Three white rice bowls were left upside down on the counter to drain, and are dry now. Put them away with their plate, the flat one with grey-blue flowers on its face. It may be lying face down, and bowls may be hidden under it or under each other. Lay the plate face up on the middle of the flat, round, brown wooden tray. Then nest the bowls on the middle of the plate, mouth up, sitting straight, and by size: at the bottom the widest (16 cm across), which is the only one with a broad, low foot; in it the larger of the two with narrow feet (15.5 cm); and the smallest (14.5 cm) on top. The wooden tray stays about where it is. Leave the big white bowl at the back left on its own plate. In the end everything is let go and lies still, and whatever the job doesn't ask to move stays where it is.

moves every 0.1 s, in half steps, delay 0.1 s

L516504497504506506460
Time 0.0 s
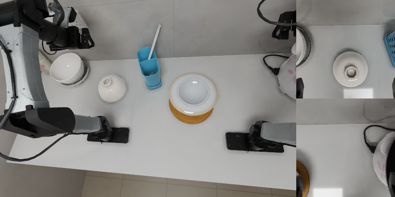C565 R593604341501588548600501494098 L419604354505587548600498492098

L532508494509512511460
L555516488517522517463
L567512485528528522483
L569512487534528524491
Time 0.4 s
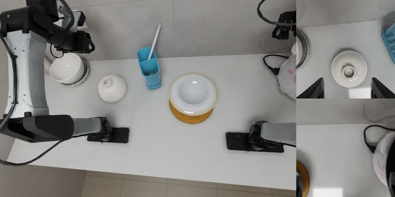C565 R593604341501588548600501494098 L425607352506587549598504482048

L566510493538526525500
L562512500538524525500
L560512502540522523500
L558512502542522523500
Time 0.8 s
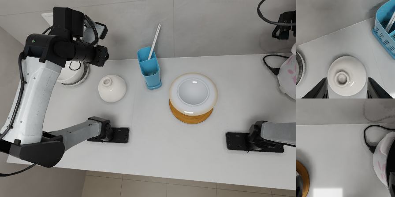C565 R593604341501588548600501494098 L439613347507580559590520462044

L558512500542522521500
L558512498543522519500
L560510496543522519500
L560512492543522519500
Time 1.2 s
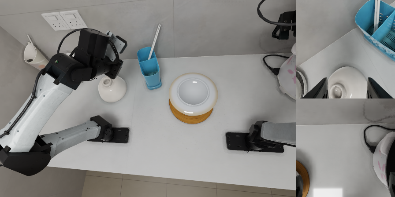C565 R593604341501588548600501494098 L450619343510571569578537450044

L559510490543522519500
L557510486545522517500
L557510482545522517500
L536496493535512508500
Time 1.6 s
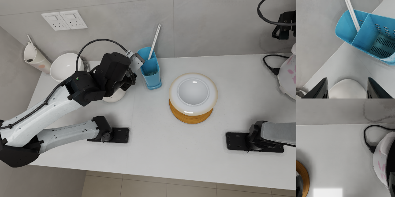C565 R593604341501588548600501494098 L462626338517561578562555444044

L537496489535512508500
L541500483537514507500
L537502481531512508500
L537506477531514508500
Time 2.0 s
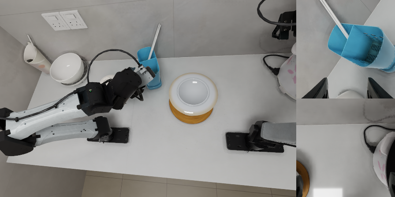C565 R593604341501588548600501494098 L469630333523551583550567445044

L540502475533514508500
L534506476529512508500
L536508469529514508500
L538510465531514508500
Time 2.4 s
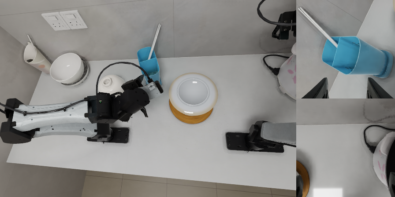C565 R593604341501588548600501494098 L476634328530542585539576449044

L530508470526512506500
L534508464529514508500
L533506458531516508500
L527506462526514506500
